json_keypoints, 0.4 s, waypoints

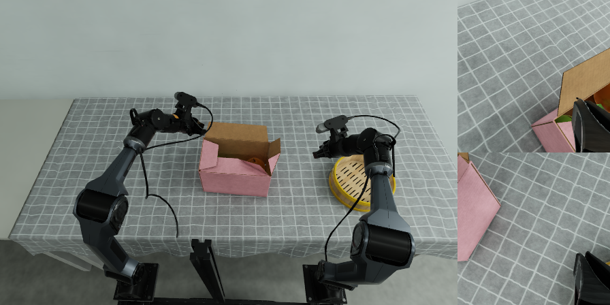R 364 -300 212, 52 24 -82, 40 -92 -1, 0. L 440 108 236, 49 -49 -72, -58 -80 15, 0. Camera -154 -21 939, 57 3 -82, 2 -100 -2
{"right": {"points": [302.0, -328.1, 311.1, 360.2, -290.7, 212.5, 368.2, -309.0, 212.3]}, "left": {"points": [381.1, 166.0, 322.5, 433.9, 99.6, 237.0, 445.4, 115.7, 234.0]}}

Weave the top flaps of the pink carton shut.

{"left": {"points": [458.0, 190.5, 307.9, 504.7, 107.5, 234.3, 517.2, 122.0, 228.6]}}
